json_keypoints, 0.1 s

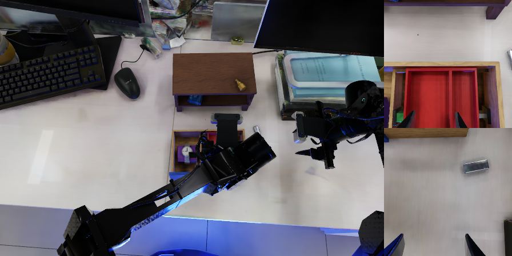R 404 -269 73, -2 50 -86, 100 6 1, 56. L 373 -66 82, 55 3 -83, 6 -100 0, 35. Camera 145 -5 769, 37 3 -93, 7 -100 0
{"right": {"points": [406.8, -329.9, 177.1, 366.2, -271.5, 73.2, 442.1, -267.2, 73.8]}, "left": {"points": [306.1, -69.4, 181.9, 374.1, -92.9, 82.1, 370.9, -38.3, 82.0]}}

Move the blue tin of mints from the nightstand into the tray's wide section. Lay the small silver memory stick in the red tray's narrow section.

{"right": {"points": [432.8, -270.0, 167.6, 384.0, -219.3, 63.1, 458.7, -203.6, 63.8]}, "left": {"points": [330.8, -26.7, 185.0, 417.7, -62.3, 102.9, 417.9, 5.8, 101.9]}}
